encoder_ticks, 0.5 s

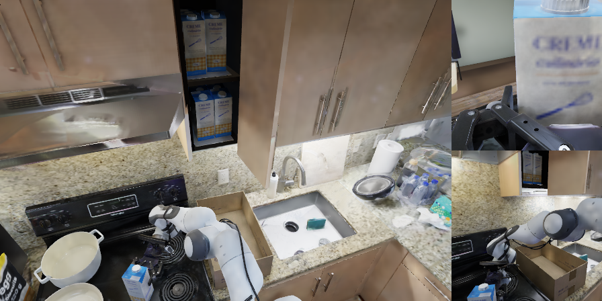R joints 13 78 21 -60 40 71 43, 369 428 111, -93 37 -3, 37 93 -2, 85. Camera -253 157 1198, 81 -15 -57, -18 -98 -1
2197,2931,2284,1364,2500,2853,2540,85

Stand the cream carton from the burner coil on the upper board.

2188,2917,2291,1332,2517,2868,2527,85
